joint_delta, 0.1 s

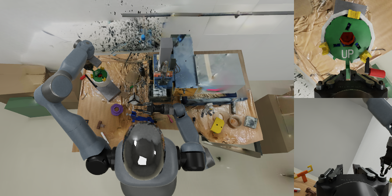R joints -62 67 12 105 19 24 -63, 320 73 241, 3 99 16, 90 -10 43, 25. L joints 108 63 -47 -72 -29 -16 56, 609 391 249, 17 23 -96, -82 57 -1, 10. Camera -16 -15 1283, 36 1 -93, -1 -100 -1

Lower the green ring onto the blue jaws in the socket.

R500500500500500500500501 L506499500500501502496490
